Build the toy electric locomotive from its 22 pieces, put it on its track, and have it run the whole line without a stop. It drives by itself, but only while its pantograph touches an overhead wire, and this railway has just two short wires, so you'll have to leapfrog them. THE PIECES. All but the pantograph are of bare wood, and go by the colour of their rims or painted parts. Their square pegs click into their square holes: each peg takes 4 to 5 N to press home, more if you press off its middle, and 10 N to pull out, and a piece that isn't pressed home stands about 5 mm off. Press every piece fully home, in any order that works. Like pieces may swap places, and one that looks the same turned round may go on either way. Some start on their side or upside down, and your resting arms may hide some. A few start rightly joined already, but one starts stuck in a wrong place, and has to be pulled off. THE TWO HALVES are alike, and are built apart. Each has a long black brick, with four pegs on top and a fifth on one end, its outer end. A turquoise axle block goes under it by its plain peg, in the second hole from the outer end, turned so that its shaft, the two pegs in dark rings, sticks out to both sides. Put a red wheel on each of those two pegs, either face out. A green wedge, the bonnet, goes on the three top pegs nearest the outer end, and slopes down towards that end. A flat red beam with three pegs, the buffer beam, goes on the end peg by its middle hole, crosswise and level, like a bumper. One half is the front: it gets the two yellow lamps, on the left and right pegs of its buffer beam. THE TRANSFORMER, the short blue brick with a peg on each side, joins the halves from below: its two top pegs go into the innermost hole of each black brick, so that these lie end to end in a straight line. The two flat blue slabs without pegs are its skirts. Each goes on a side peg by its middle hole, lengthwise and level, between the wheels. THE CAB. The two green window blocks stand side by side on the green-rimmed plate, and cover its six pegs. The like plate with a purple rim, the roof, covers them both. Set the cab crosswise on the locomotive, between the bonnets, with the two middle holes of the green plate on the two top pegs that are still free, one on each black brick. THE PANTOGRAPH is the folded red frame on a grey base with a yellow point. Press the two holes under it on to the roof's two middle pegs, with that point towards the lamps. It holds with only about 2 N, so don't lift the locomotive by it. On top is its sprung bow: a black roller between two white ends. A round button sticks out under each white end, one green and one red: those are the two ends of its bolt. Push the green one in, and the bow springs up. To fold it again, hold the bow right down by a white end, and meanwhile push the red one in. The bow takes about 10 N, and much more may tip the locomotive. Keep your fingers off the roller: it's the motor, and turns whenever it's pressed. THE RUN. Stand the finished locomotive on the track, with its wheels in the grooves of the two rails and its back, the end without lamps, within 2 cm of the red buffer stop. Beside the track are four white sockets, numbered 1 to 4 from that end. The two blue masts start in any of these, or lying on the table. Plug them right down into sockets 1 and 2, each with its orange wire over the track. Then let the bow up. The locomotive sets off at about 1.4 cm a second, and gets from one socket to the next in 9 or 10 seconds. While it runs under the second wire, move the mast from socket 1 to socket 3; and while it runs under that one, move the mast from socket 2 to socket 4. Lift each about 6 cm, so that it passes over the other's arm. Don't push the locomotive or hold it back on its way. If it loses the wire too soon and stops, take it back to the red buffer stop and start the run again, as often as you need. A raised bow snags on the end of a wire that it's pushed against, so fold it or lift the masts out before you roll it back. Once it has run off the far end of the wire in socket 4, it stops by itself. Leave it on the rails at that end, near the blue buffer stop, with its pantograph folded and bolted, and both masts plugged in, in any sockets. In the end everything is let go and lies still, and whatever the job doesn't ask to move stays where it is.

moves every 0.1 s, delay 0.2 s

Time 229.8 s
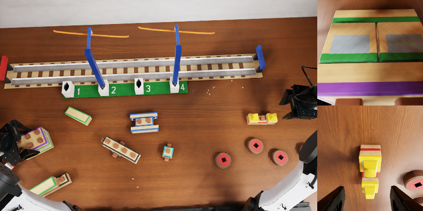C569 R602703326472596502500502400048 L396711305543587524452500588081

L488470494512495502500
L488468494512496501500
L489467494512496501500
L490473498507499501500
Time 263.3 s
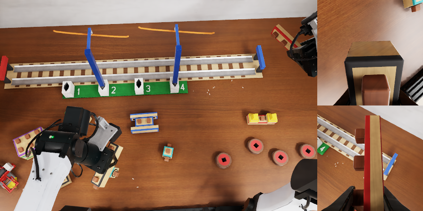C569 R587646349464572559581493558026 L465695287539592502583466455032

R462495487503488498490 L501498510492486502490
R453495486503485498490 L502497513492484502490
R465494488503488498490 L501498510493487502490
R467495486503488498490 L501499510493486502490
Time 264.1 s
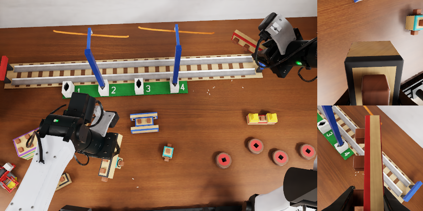C569 R562645347451572550562489578026 L467691294537593501591464481032

R467497479503488499490 L502500511493485503490
R459497476503485498490 L503499514492483503490
R470496480503488499490 L501501510494487503490
R472496478503488499490 L501501510493486503490
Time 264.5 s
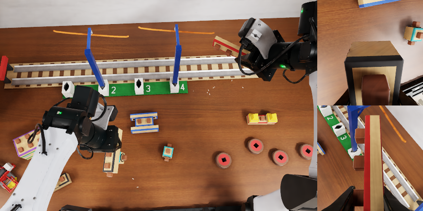C569 R550645343446572544551486585026 L469690297535594500593465495032

R469497475503487499490 L502501511493485503490
R461497470503484499490 L503500515492483503490
R473496476503489499490 L501502510493487503490
R476497474503489499490 L501503510493486503490
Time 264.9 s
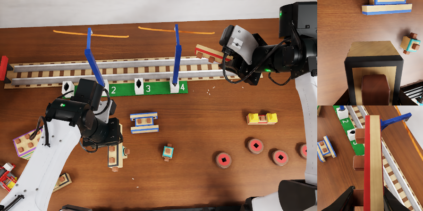C569 R539644339441572537538484591026 L470688300534594500594466508032

R473498471503488499490 L502503511493485504490
R466498467503484499490 L504502514493483504490
R466497464504484499490 L504502513493483504490
R468498463504484500490 L503503512493483504490
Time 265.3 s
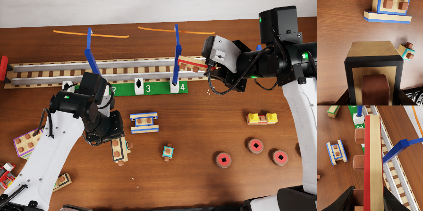C569 R529644333437572530525481595026 L471687304532595500592468522032

R470498463504484500490 L502504512493483504490
R472497463504484500490 L501504511493485504490
R473498461504483500490 L501505509494486504490
R475499460504483500490 L501505508495488504490
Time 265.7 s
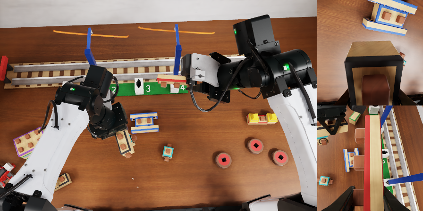C569 R517644323434572520507479597026 L473686308531595500589472537032

R477499458504483500490 L501505507495490503490
R478499457504483500490 L500505507496492503490
R481499458503484500490 L499506505496493503490
R483500456503484500490 L499506503497495503490
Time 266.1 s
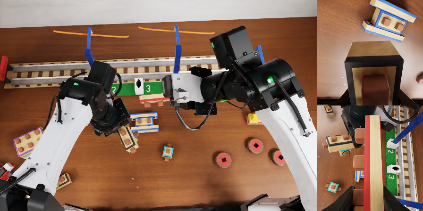C569 R507643312431572510488475596026 L474686310529596500585474546032

R485501455503484500490 L498506503497497503490
R488501460503485500490 L498506503498498502490
R490507463501486499490 L498506503498498502490
R490514464500486498490 L498506502498498502490
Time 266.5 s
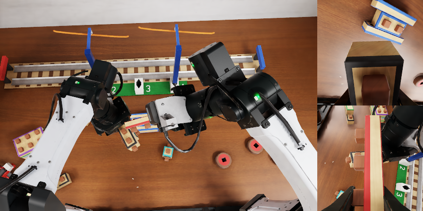C569 R499643300430572499471473592026 L474686311529596499583475550032

R492527469495488494490 L498506501498498502490
R495535477493491492490 L498506501498499502490
R498529487494495493490 L498506501498499502490
R500537493491497491490 L498506501498499502490
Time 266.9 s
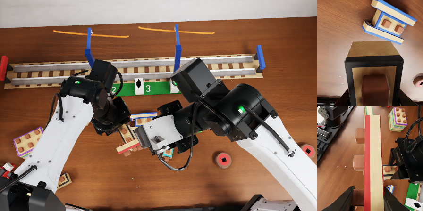C569 R494648290434574488457476587026 L474686311529596499583475550031

R501542495489499490490 L498506501498499502490
R502546495488499489490 L498506501498499502490
R503548494487499488490 L498506501498499502490
R504545493488499488490 L498506501498499502490
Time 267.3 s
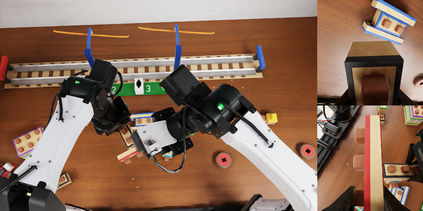C569 R493658288441578480453488588026 L474686311529596499583476550031

R505537492490499491490 L498504501
R506533492491499492490 L499502501
R505528492492499493490
R504525493493499494490
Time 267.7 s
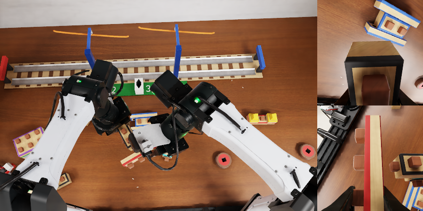C569 R494671288451582470453504588026 L474687311527596498583477551031

R502521497494499495490
R501516500495499496490
R500513502496499497490
R499508504
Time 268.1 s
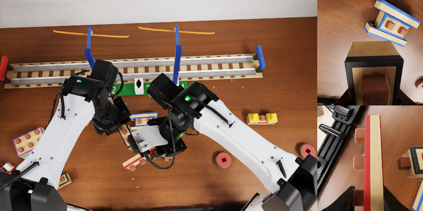C569 R494678288456583465453512587026 L474687311527596498583478551031

R498503505
R496499506
R496499507
R497499507
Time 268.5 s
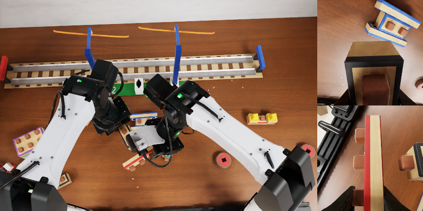C569 R493682288459583462452516586026 L474688311527596498583478551031

R499499504
R500498503
R501497503
R501497502
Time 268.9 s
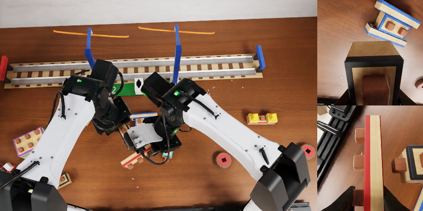C569 R492682290459583462452516586026 L474688311527596498583478551031

R501498502
R501498502
R501498502
R501498502
R501498502
R501498502
R501498502
R500498501
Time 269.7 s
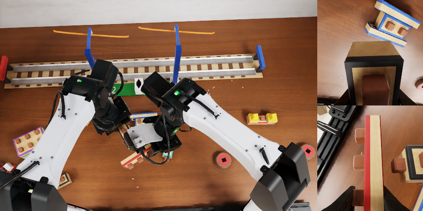C569 R492682290459583462452516586026 L474688311527596498583478551031

hold
R499498500
R499498500
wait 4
R500499500500501500490 L502500499
R501500501500502499490 L505501498500501499490
R502502502500503498490 L507501497500502498490
R503502502500504497490 L508501496500502497490
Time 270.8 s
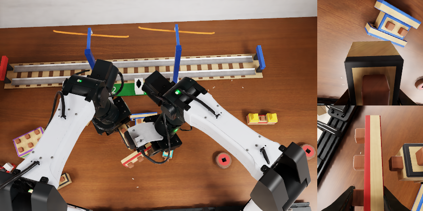C569 R492682290458583462452515586026 L474688311527596498583478551031

R503502502500503497490 L506501497
R503502502500503497490 L505502496
R502502502500502498490 L503502496
R502502501500502498490 L503502496
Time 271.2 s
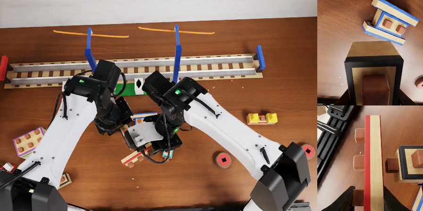C569 R493682291459583463453516587026 L475687311527596498584477550031

R502502501500502498490 L503502496
R502502501500502498490 L503502496
R502502501500502498490 L503502496
R502502501500502498490 L503502496
R501501501 L503502496
L502502495
L502502495
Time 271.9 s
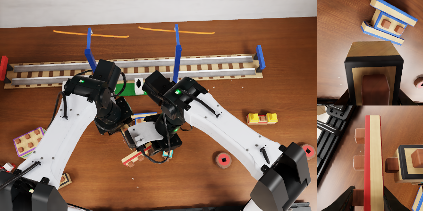C569 R493682291459583463454516587026 L476687311528596498583477550031

L501502495
L501502496
R501501500 L501502496
R502501500500500498490 L501502497
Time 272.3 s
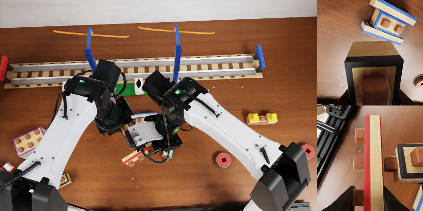C569 R493682291460584463455516588026 L476687311528596498583476550031

R503502500 L501502497
R503502500 L501502498
R502501500 L501502498
R502501500 L501502498
L501502498
L501502498
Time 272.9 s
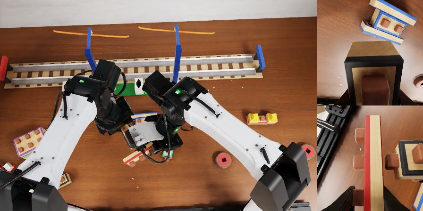C569 R494682291461584464455517588026 L476687311528596498583476550031

L501502498
L500502498
L500502498
L500503498
L499503498
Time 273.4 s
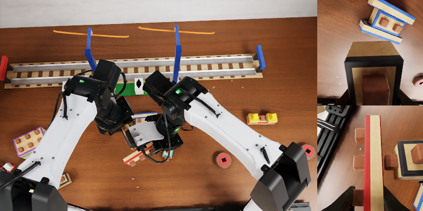C569 R494682291461584464455517588026 L476687311529596498583475550031

L499503498
L499503497
L499503497
L499503498
L499502498
L499502498
R499501501501500500490 L499502498
R498500502502500501490 L499502498
R496500503 L500502498
R496500504502500502490 L500502498
R494499505503500503490 L500502499
R493499506503500503490 L500501499500500500490
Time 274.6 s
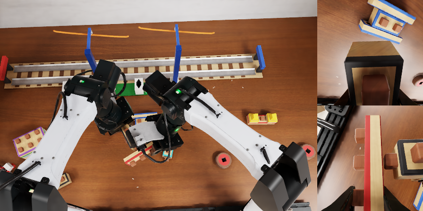C569 R494683291461585464455517588026 L476687311530596498583475550031

R495499504502500502490
R495499504502500502490 L500501498
R496499503 L500502498
R496499503 L500501498
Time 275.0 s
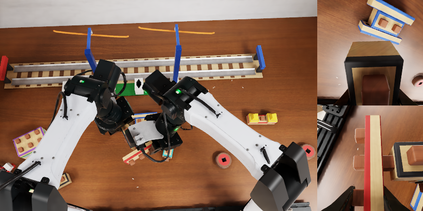C569 R493683292460585465455515588026 L476687311530595498583475550031

R496499503 L500501497
R496499503 L500501497
R496499503 L499501497
R496499503 L500500498
R496499503
R497499501
R497499500
